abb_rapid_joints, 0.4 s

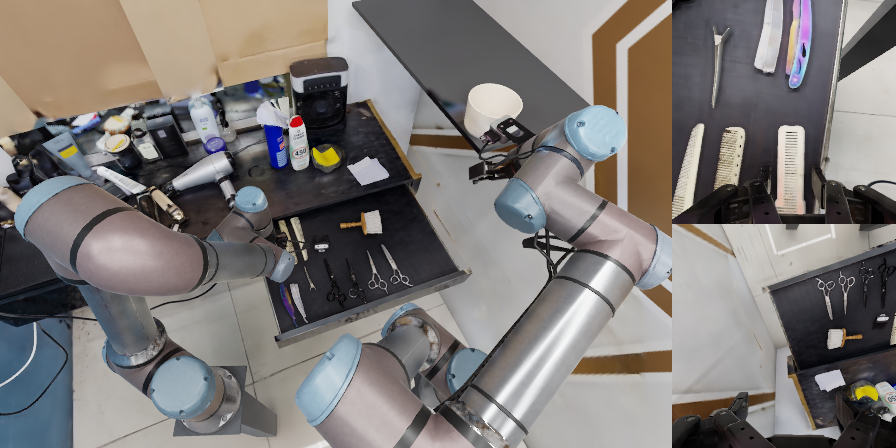R joints 44 -125 111 -95 -70 -41, 379 -372 409, 47 1 -88, 0 100 2, 87. L joints 57 -75 133 -147 -92 -57, 419 187 -23, -2 -2 -100, -43 90 -1, 44. Camera -134 -2 1035, 54 -2 -84, -3 -100 1
T_ROB_R: MoveAbsJ [44.1,-125.4,111.0,-95.1,-70.0,-41.3], vmax, fine, tool0;
T_ROB_R: g_MoveTo 87.5;
T_ROB_L: MoveAbsJ [57.5,-74.7,132.8,-147.4,-92.0,-57.3], vmax, fine, tool0;
T_ROB_L: g_MoveTo 44.4;

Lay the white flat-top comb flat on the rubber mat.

T_ROB_L: MoveAbsJ [57.5,-72.8,133.3,-149.6,-92.0,-57.2], vmax, fine, tool0;
T_ROB_L: g_MoveTo 44.2;
